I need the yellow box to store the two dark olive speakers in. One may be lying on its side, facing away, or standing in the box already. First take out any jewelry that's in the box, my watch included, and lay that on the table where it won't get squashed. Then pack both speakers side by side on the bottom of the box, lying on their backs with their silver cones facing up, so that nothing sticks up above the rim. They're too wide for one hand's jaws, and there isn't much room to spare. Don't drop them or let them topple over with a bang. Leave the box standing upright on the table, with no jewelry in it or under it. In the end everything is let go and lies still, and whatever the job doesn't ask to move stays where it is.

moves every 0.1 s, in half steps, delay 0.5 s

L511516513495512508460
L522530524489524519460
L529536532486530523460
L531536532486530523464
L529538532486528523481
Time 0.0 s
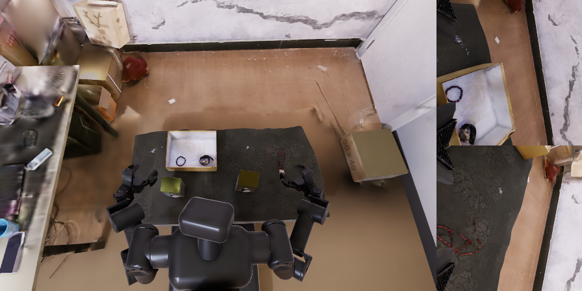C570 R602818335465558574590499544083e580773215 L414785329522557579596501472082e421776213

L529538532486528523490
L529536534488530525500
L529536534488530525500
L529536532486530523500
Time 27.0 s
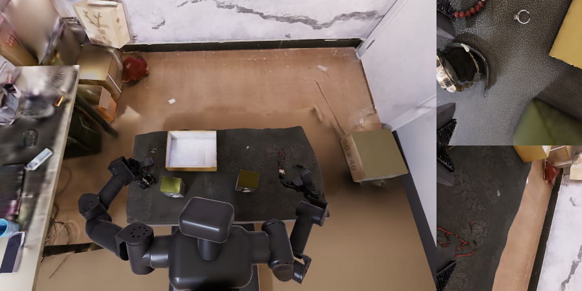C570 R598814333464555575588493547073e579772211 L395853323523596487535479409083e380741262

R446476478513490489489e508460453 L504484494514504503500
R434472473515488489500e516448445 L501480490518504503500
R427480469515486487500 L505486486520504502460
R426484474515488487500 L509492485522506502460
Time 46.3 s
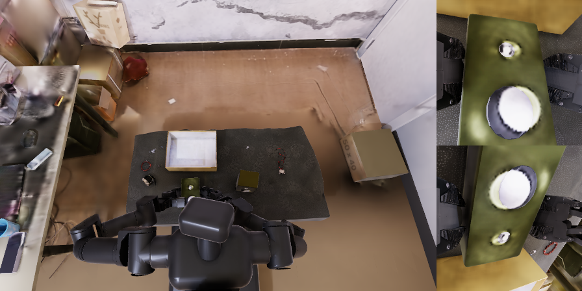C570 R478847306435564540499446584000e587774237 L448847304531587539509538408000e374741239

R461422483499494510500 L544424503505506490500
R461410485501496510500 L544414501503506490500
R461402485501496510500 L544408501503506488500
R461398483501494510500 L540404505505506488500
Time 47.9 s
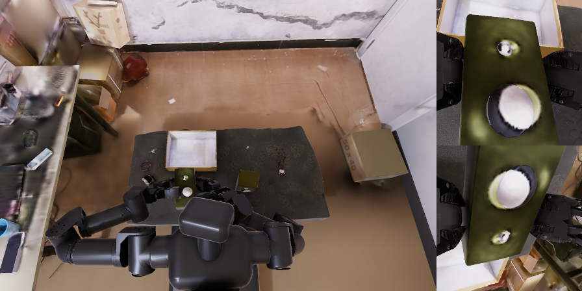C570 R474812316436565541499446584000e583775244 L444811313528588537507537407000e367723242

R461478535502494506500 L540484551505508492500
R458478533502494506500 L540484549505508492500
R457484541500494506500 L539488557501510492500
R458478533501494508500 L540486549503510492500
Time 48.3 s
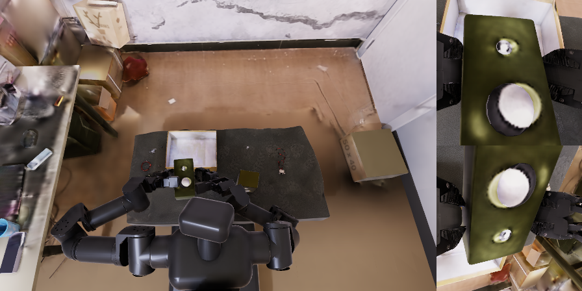C570 R473811327438566542500447585000e579776251 L442811325528588537506537407000e369729245

R459476535502494506500 L542484549503510492500
R455480544500494506500 L541490557501510492500
R454476534503494508500 L540486549504510494500
R456476533502494506500 L542486549504510494500
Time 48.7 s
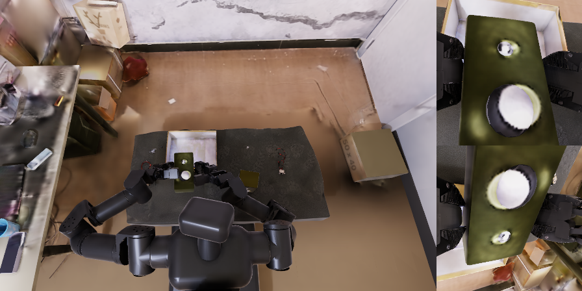C570 R472812337439566543501446584000e575775257 L441811335528588537506537407000e372734249

R453482542500494506500 L540492555501512492500
R454476534501492508500 L542488547503510492500
R454476532503492508500e479482542 L544486547504510494500
R453480536500494506500e477480546 L544490551502510494500
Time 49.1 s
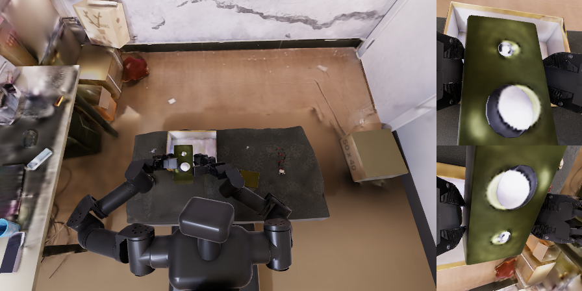C570 R470811349440566545502445584000e570774264 L440811348528588538506538408000e376739256

R454474528502494506500 L545486541504510494500
R451474516502492506500 L543486535504510494500
R453480512500492506500 L544490531501512492500
R453476514503492508500 L545486533501510492500e526518524
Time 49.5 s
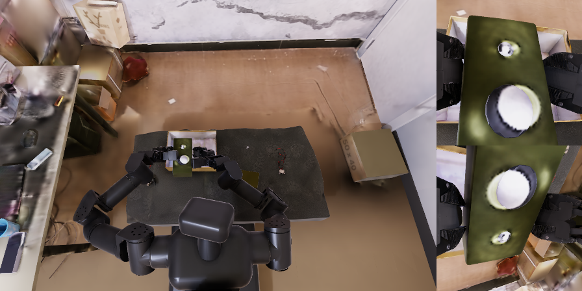C570 R469812359440567544503446584000e566772271 L438812357528589537505537407000e380741261

R454476502503492508500e492484525 L546486519502510494500e521516516
R456476499501492508500e494482527 L549486514504510494500
R456476497502490506500 L551490510501510492500
R458478497502490506500 L551488512501510492500
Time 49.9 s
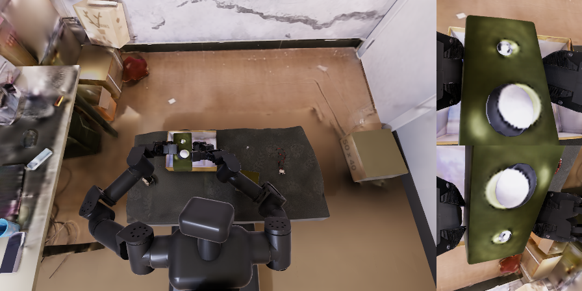C570 R468812367442567546503446584000e564769277 L438812366528589537504538407000e383743266

R453476492500490506500 L547488512501510492500
R451476490501492508500 L547488508504510494500
R451476490503492508500 L547488508504510494500
R453476492501492508500e496484520 L549488508502510494500
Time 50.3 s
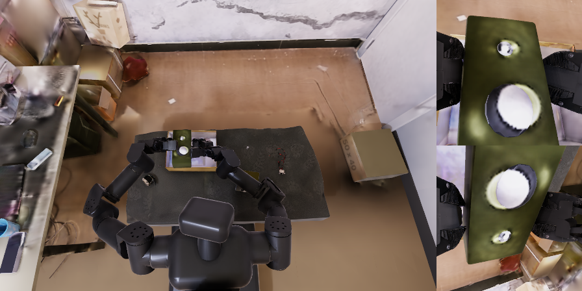C570 R468812371442567546504446584000e563767281 L437812370528589537504538407000e386744269

R453474492501490508500e496482524 L547486510502510494500
R457472491502490506500 L553486506503510492500
R459476485502492506500 L554488498501510492500
R456476481503490508500 L552490496501510492500
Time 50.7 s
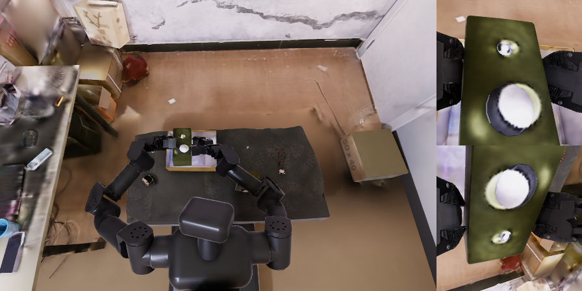C570 R467813373442567546504446584000e563765283 L437812372528589537504538407000e387744270

R456476479503490508500 L552490496501510492500
R456476479503490508500 L552490496501510492500
R456476481501492508500 L552488496501510492500
R456476479501492508500 L552488496501510492500
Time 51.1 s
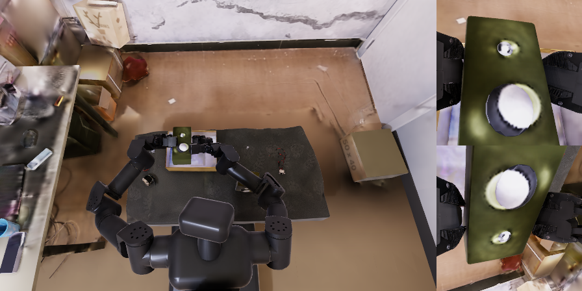C570 R467812375442567546504446584000e563763285 L437811374527589538504538408000e388744271

R456476479501492508500 L552488496501510492500
R456476479503492508500 L552488496501510492500
R454476479503490508500 L550488496501510492500
R454474479501490508500 L550488496501510492500
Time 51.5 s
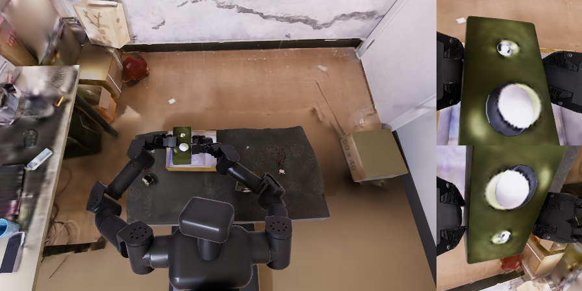C570 R467812375442567546504446584000e563763285 L437811374528589537504538407000e388744271

R454474479501490508500 L550488496501508492500
R456474481503490508500 L550488496501508492500
R456474481503492508500 L552488496501510492500
R456474481503492508500 L552488496503510492500
R456476481501492508500 L552488496503510492500
R456474479501490508500 L552488496502510494500
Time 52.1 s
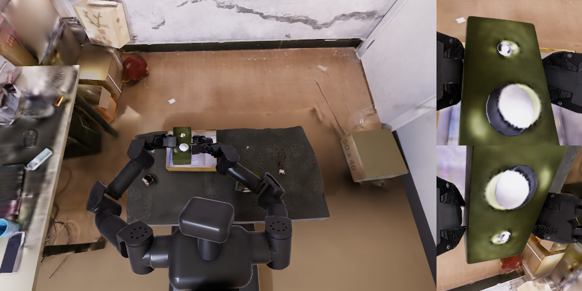C570 R467813375442567546504446584000e563763285 L437811374528589537504538407000e388744271

R456474481503490508500 L552488496502510494500
R456474481503492508500 L552486496501510492500
R456474481503492508500 L552486496501510492500
R456474481503492508500 L552486496501510492500
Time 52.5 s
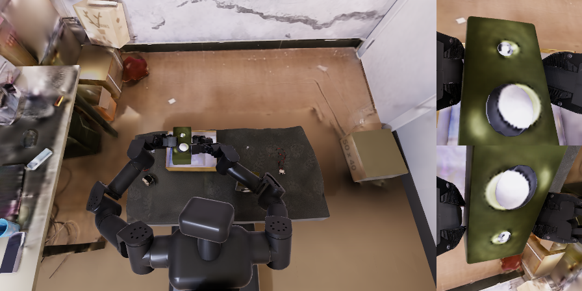C570 R467812375442567546504446584000e563763285 L437812374528588538504538408000e388744271

R456474481503490508500 L552486498501510492500
R456474481502490506500 L552486498503510492500
R456476481501492508500 L552490498503510492500
R454478481501492508500 L552492496501510492500
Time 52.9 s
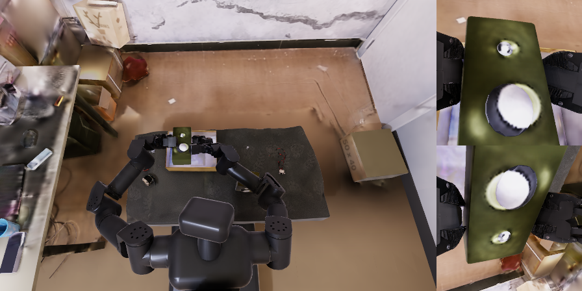C570 R467813375442567546504446584000e563763285 L437812374527589537504538407000e388745271

R454484479501494508500 L552498496501512492500
R452490480503494508500 L552504496501512492500
R452498478503494508500e490498505 L554514496501512492500
R450506478501492508500e490496507 L554520496501512492500
R452512480500492506500 L558528494501514492500
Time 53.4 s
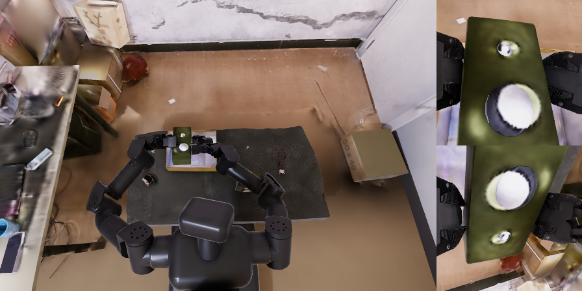C570 R467813375442567546504446584000e563763285 L437812374528588538504538408000e388745271

R450516482503494508500 L560534495501514492500
R446522476501492510500 L554542496501510492500
R444528474501492510500 L556546496501510492500
R446530478501492508500 L560546493501512492500
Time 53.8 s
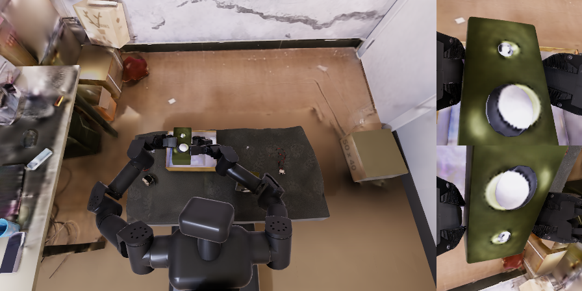C570 R467817375443567548506446584000e562764284 L436816374528588537503538408000e389746272

R444528478501490508500e474498506 L560546495501510492500
R444522480501490510500e477494508 L560540495501510492500
R445516484503490510500 L562536495501510490500
R445510484503492510500 L560530497501510490500
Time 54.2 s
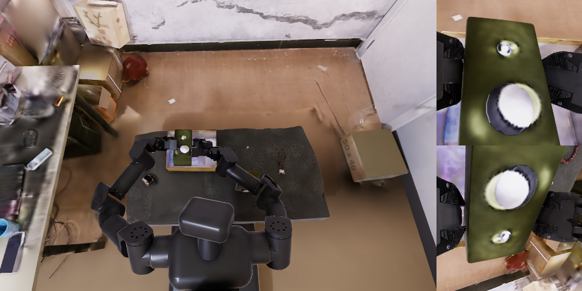C570 R467826375444567549507445583000e560764284 L437825375529588537501539408000e391748272

R444506482501492510500 L558528498501510492500
R446502482501492510500 L556520498501508492500
R449500484501492508500 L554514498501508492500
R453496486501492508500e483492511 L550508500501508492500
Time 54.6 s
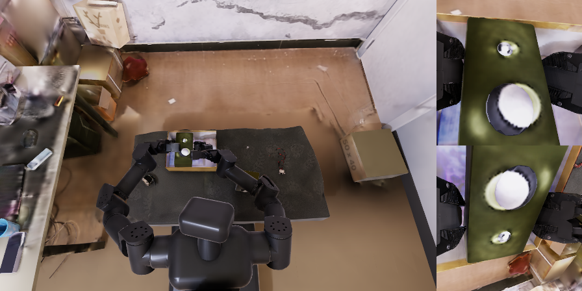C570 R467836375444567549507445583000e558765284 L437834375529588537501539408000e394751273

R455492487501492508500e487490511 L544506501502508494500
R463488491502494506500 L538502503504506494500
R471492492502496504500 L534500503504506496500
R475494490 L524498502
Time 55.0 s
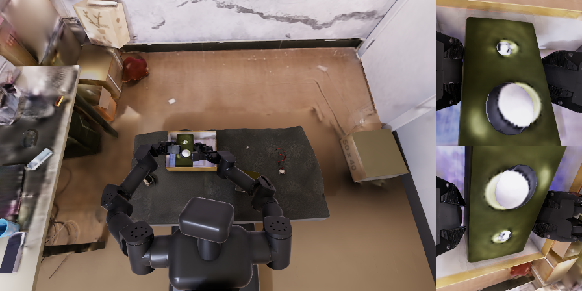C570 R467843375444567549507445584000e555764284 L437842375529589537501538408000e397753274

R481496493500496504500 L518498503500504498500
R481494493 L518498503
R487496493500498502500 L512498503e508508497
R492498495e505492510 L508498501502502500500e506508496
